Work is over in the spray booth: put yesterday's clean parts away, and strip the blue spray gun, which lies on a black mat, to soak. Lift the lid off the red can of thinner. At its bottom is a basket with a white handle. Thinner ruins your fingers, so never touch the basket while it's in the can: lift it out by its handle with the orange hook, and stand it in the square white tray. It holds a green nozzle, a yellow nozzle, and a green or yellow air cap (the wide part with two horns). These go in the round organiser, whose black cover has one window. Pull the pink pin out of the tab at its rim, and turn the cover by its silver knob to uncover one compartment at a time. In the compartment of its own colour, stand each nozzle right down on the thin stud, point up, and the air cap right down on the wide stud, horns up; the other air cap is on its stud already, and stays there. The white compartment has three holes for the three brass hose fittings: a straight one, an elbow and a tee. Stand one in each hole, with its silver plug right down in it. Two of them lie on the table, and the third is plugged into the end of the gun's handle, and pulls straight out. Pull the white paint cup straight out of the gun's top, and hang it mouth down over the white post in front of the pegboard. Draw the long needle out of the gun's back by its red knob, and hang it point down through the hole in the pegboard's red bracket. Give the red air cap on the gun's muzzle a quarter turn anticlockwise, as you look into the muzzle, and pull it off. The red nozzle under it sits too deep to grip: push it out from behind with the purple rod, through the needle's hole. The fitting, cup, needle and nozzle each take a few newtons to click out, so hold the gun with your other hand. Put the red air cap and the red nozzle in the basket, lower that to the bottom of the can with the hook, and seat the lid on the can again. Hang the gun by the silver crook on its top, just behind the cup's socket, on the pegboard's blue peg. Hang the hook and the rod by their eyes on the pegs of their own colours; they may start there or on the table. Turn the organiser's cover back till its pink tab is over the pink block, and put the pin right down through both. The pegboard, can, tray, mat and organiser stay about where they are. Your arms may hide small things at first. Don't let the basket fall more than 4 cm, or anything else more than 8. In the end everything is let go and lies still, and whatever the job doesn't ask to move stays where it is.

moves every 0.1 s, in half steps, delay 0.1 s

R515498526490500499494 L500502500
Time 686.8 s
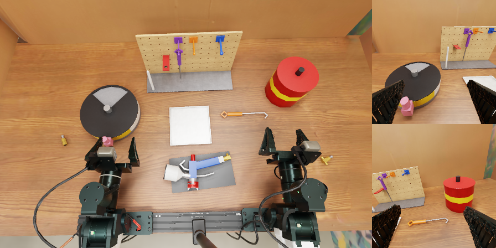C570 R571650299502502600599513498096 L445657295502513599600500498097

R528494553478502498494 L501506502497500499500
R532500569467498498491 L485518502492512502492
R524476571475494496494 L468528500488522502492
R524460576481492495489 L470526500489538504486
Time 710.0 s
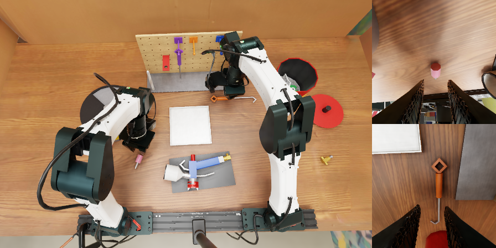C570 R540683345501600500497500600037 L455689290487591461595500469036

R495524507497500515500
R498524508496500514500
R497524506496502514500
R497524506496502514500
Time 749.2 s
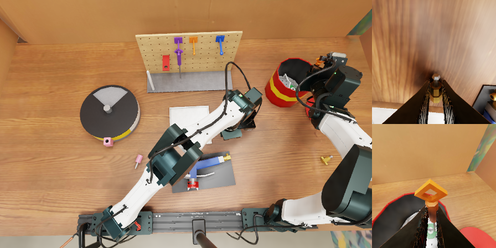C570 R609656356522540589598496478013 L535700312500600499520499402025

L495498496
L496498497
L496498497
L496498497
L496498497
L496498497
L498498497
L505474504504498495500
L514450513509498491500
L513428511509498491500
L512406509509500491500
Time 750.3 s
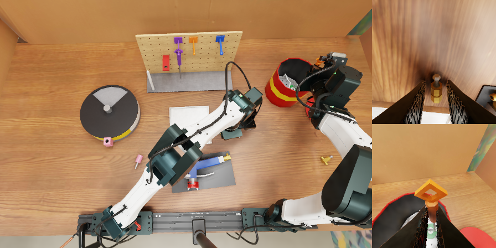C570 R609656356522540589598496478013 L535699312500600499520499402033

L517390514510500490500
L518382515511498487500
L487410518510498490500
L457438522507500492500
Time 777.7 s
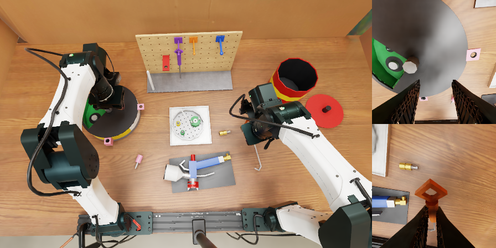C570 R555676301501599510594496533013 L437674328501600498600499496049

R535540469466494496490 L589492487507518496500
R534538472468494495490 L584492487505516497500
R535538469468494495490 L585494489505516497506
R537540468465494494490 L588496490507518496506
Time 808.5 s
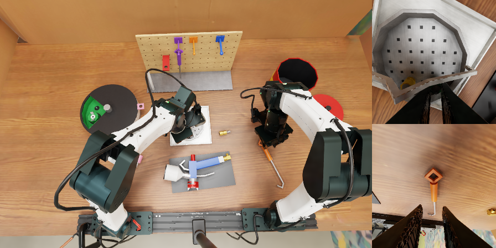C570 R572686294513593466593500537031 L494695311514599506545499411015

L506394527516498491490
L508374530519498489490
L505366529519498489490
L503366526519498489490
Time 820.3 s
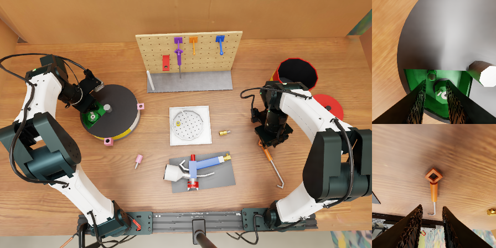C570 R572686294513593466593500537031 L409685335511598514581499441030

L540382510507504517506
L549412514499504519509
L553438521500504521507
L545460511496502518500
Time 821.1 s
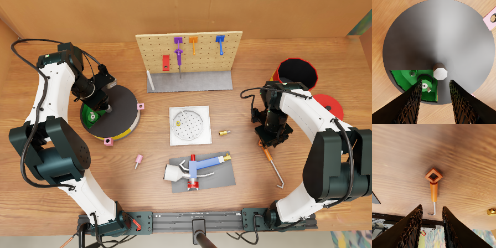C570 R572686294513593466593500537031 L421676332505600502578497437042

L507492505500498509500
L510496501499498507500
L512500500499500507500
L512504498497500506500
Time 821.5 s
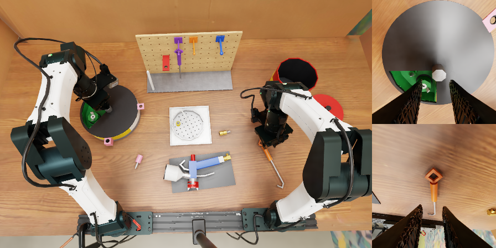C570 R572686294513593466593500537031 L422676332504600501578498438042

L511504496497500506500
L507500501498500505500
L505498502498500505500
L504498503501500506500
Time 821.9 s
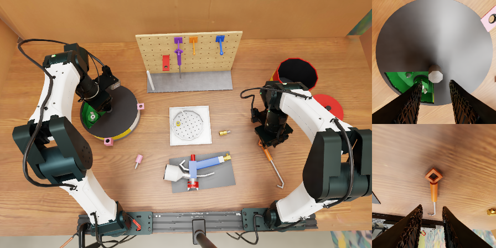C570 R572686294513593466593500537031 L423677331503600499578497437042

L505498504501500506500
L505496502
L504494503
L499494503
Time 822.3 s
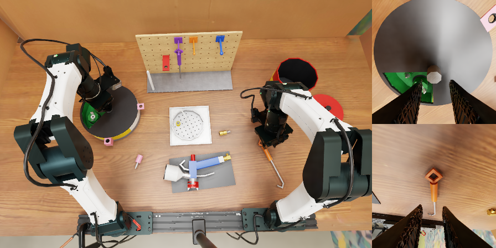C570 R572686294513593466593500537031 L424677331502600499578498437042

L497496504
L499494503
L499496503
L499496503
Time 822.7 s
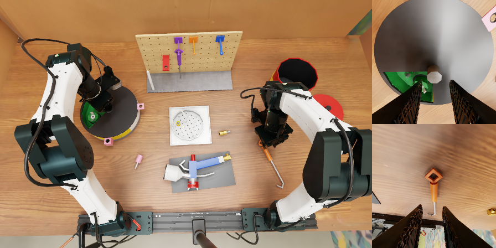C570 R572686294513593466593500537031 L424677331501600498578498438042

L501496502
L501496502
L500510504
L500520504
L500528500
L500526496
L500524496497500499495
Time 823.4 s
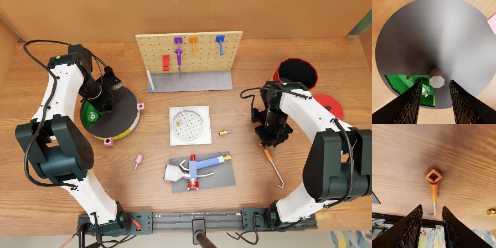C570 R572686294513593466593500537031 L424679332500600500578500438042

L502526495497500499495
L501528493
L501528493
L502528495
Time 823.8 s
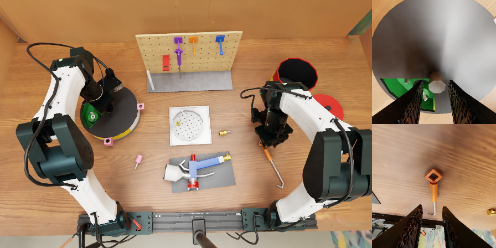C570 R572686294513593466593500537031 L424682332500600501578500438038

L502524495
L501520493
L501516493
L502514495
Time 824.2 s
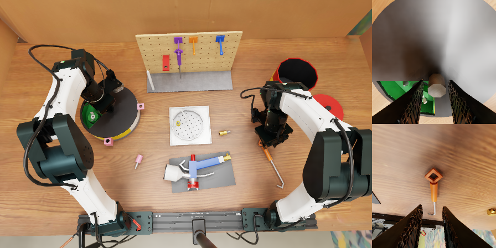C570 R572686294513593466593500537031 L424684332500600501578501438038

L500514496
L500514496
L500514496
L501512497
L501510497
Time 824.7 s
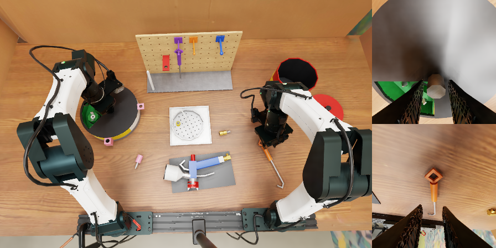C570 R572686294513593466593500537031 L424684332500600500578500438038

L501506497
hold
hold
hold
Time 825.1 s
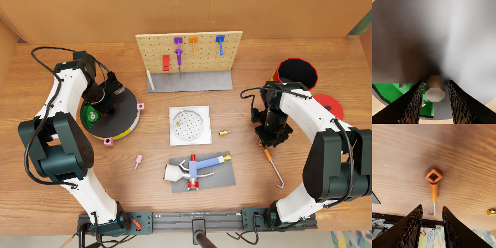C570 R572686294513593466593500537031 L424685331500600499578499438038

L498500501500500500462
L498498501500500500462
L500498500500500500477
L500498500500500500477
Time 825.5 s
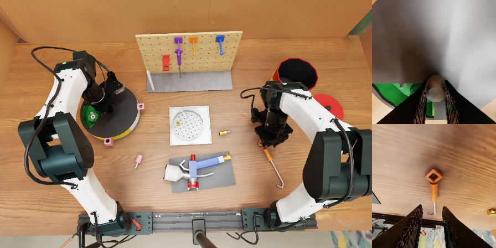C570 R572686294513593466593500537031 L424685331500600500578500438024

L500500500500500500477
L500500500500468500490
L500500500500438500490
L500500500499404498490
L500500500499382498490
L500500500501368497490
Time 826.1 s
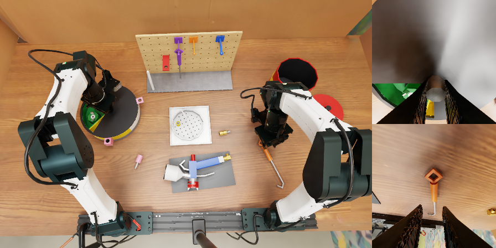C570 R572686294513593466593500537031 L424685331500600499593500462024

L498498501501362497490
L498500501499358498490
L500500500499356498490
L499500503501368497490
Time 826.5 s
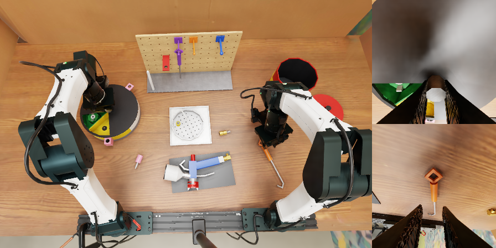C570 R572686294513593466593500537031 L424685331500600499597500525024

L499498503501380497490
L500498500501418497490
L500498500500450500490
L500500500500474500490
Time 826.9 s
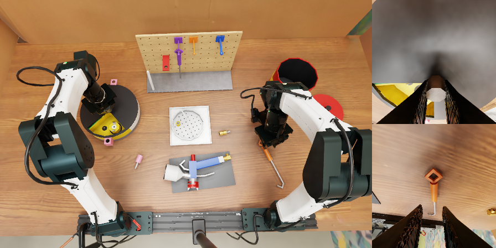C570 R572686294513593466593500537031 L424685331500600500572500570024

L498500501500486500490
L497500499500490500490
L497498499500494500490
hold
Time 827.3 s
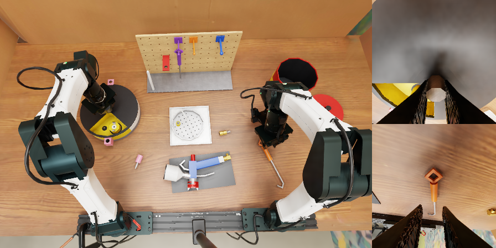C570 R572686294513593466593500537031 L424685331500600500566500575024

hold
hold
L500500500500500500527
L500500500500500500527
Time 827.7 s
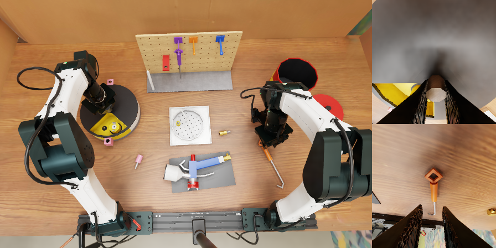C570 R572686294513593466593500537031 L424685331500600500565500576026

L500500500500500500521
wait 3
L496478509507500501500
L492456518513500502500
L494430517513500502500
L494406517513500502500
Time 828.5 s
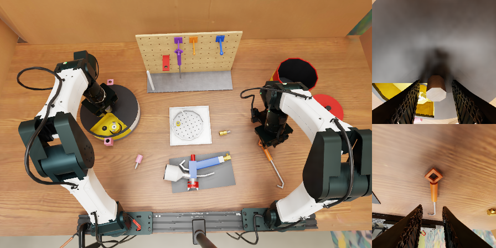C570 R572686294513593466593500537031 L424685331501600499565500576049

L495388519515500503500
L494380517518500504500
L517416509517516502500
L540452503517534502500
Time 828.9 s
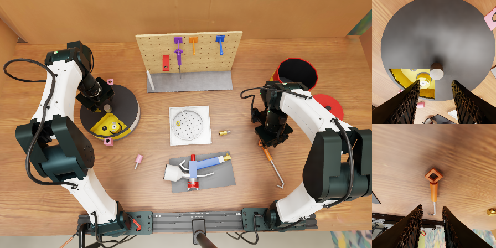C570 R572686294513593466593500537031 L424675331501600498565501576049

L554474495516546500500
L568486490513556499500
L563484490513556499500
L557480491513554499500
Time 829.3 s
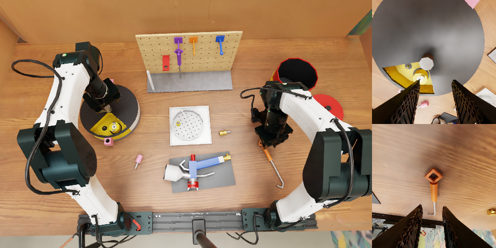C570 R572686294513593466593500537031 L431675330500600501578499562049

L560478492515554498500
L562478493515556498500
L566480491515558498495
L567482492515560498495
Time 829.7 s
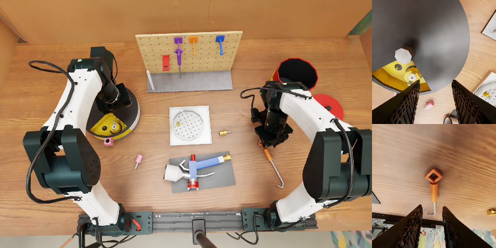C570 R572686294513593466593500537031 L440676328501600503592498540048

L566482491514560497500
L566482491514560497500
L566482491516560496500
L569482491516560496500
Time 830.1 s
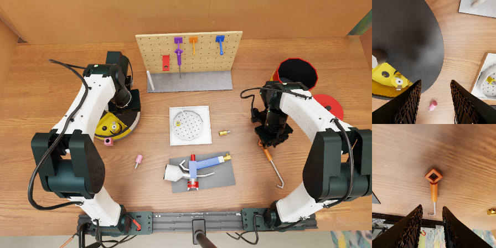C570 R572686294513593466593500537031 L450678326502600505599497512045

L568482490516560496500
L568482490516560496500
L568482490514560497494
L568482490516560496494
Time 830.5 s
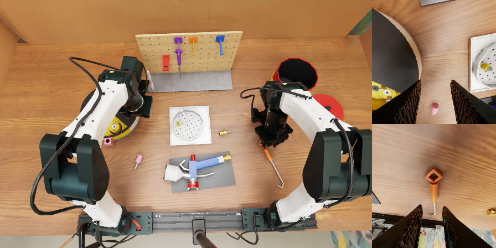C570 R572686294513593466593500537031 L460680325505600507599497483044

L568494490511560496500
L567506485507560496500
L568506487507560496500
L567506485506560494500
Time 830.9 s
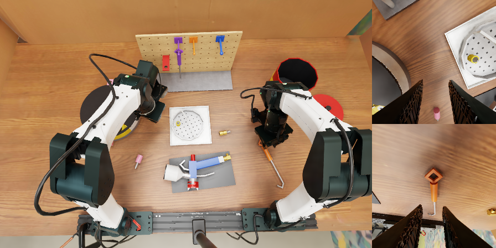C570 R572686294513593466593500537031 L470682323507599509590498456040

L563508485506558494500
L559510487506556494500
L542508488503540496500
L539508487503536496495
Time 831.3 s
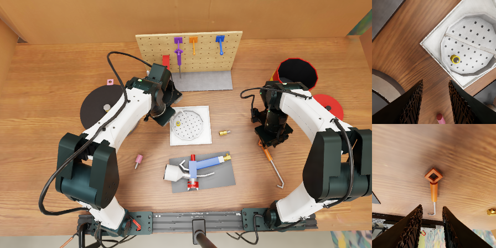C570 R572686294513593466593500537031 L478683322510599510575499434040

L538508490503532496495
L540508489503532496500
L537508488500530496500
L527506492500522496500
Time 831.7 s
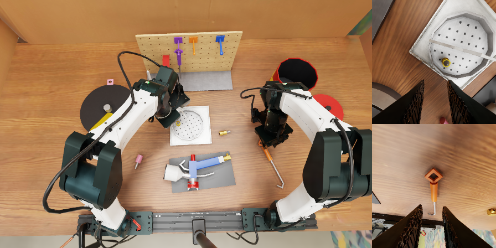C570 R572686294513593466593500537031 L483684321511599509565500424035

L525504495502520495500
L528502496503520494500
L529502495503522494500
L530504492503524496500
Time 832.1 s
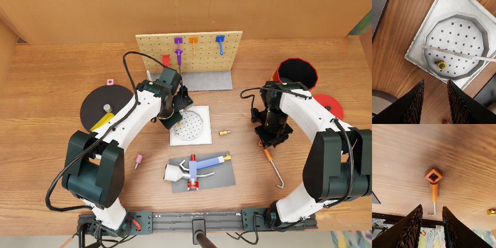C570 R572686294513593466593500537031 L485685320512599509559500419035

L526504493501520497500
L522504494500516496500
L515500498500510496500
L513498499502508495500
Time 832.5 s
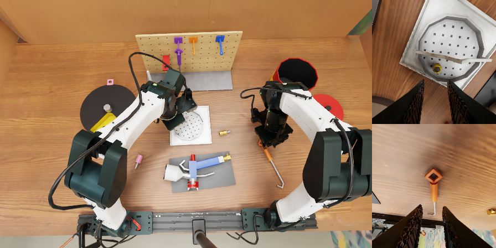C570 R572686294513593466593500537031 L487686319512599508553500415035

L513496499502506495500
L513496499502506495500
L512496498502506495500
L509496500
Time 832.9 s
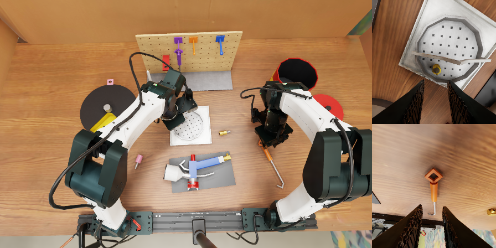C570 R572686294513593466593500537031 L488686319513599508551500414035

L506496499
hold
hold
hold
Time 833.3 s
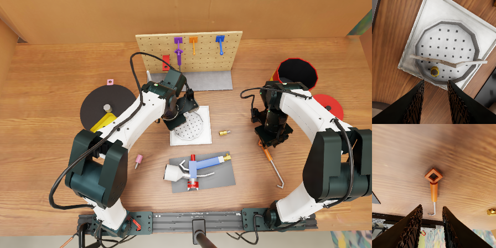C570 R572686294513593466593500537031 L489686319515599508550499413035

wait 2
L494506490497498502500
L489516481493498504500
L489526485495508503500
L492530493497518502500
L497536499498522501494
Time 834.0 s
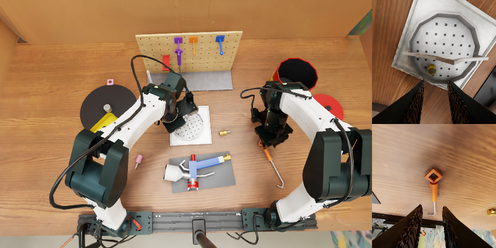C570 R572686294513593466593500537031 L488688317514599506548498412035

L501544497497520502494
L499544494495514503500
L496540493495508503500
L500534496495504503500
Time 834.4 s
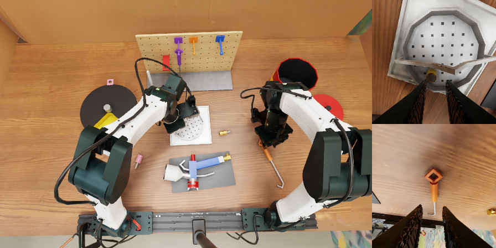C570 R572686294513593466593500537031 L489692318515599506540499408030

L500530496494502501500
L500522500496500500500
L503514505
L505510509500500500500
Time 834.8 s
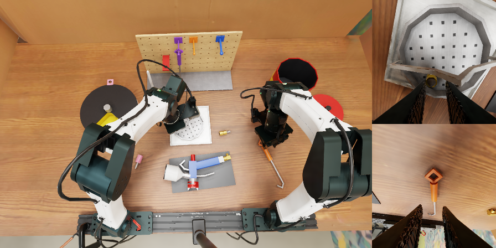C570 R572686294513593466593500537031 L489694318515599505539499408030

L506510515
L506506515502500499500
L505506513
L505502513
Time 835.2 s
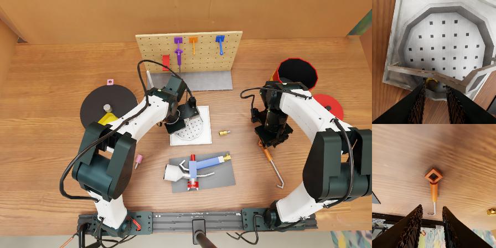C570 R572686294513593466593500537031 L490695319515599505539499408030

L506502510
L505502509
L506502510
L504500511
L503498510
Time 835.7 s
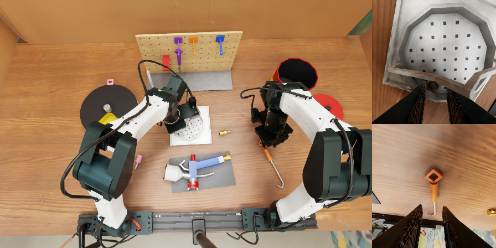C570 R572686294513593466593500537031 L490696319515599505538499408030

L504496507
L502498503
hold
hold
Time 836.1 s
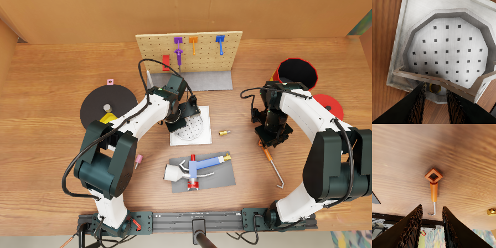C570 R572686294513593466593500537031 L490695320516599506538499408030

hold
L500500500500500500470
L500500500500500500470
L500500500500500500486
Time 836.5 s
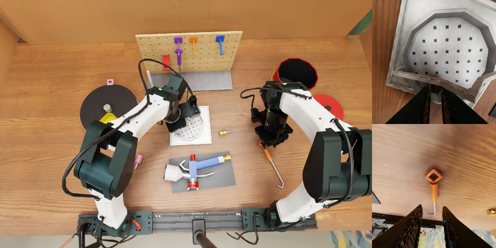C570 R572686294513593466593500537031 L490696320516599506538499408015

L500500500500500500486
L500500500500500500486
L504478511505500497490
L507456526513498495490
L503440521511498496490
L494430510508498498490
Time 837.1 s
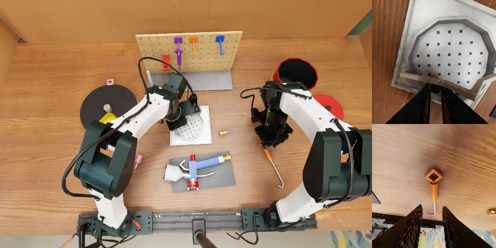C570 R572686294513593466593500537031 L491694322516598508538501408015

L490410503508498498490
L490390506511498496490
L491378508513498495490
L490378506513498495490
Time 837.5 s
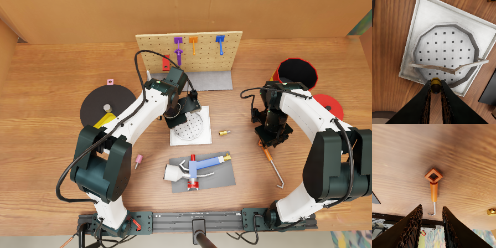C570 R572686294513593466593500537031 L491685321516599506538499408015

L469418499510484497490
L449454492506468499490
L434474489502454499490
L427484484498446501490
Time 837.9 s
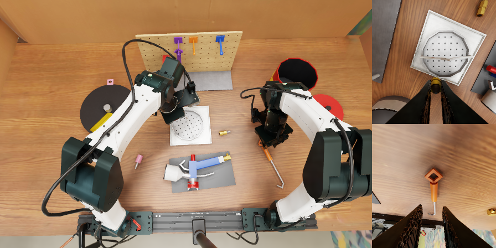C570 R572686294513593466593500537031 L488674321517598510544502410015

L431484488499446503490
L437484490501448502490
L432484490504446503490
L427486488502442503490
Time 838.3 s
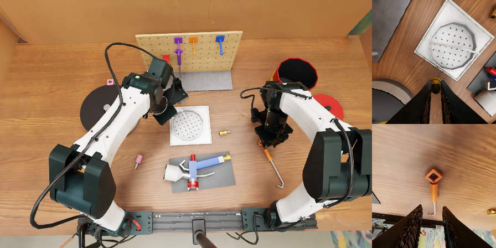C570 R572686294513593466593500537031 L481673320516598512563499423015

L422486488502438503490
L421488489502436503490
L421490487502436503490
L421490487502436503490
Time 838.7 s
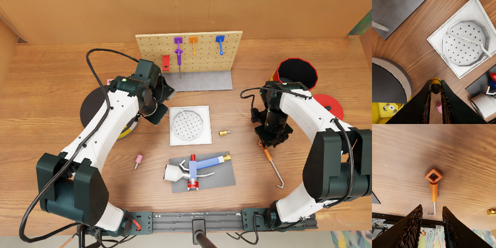C570 R572686294513593466593500537031 L472672320513598515582498442015

L421492487502436503490
L421492487502436503490
L423494486502436503490
L423494486503438505490
